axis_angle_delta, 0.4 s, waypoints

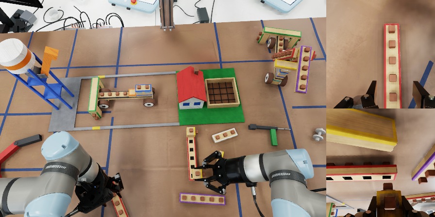R 279 -100 73, -1 79 -61, -100 0 1, 32. L 204 194 63, -37 -20 -91, -47 88 -1, 52. Camera 192 -19 828, 41 5 -91, 0 -100 -5

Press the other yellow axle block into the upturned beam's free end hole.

right position: 0.1 0.6 0.0; rotation: 0.98 -0.13 0.16 2.0; gripper: 0.0
left position: 0.0 0.0 0.0
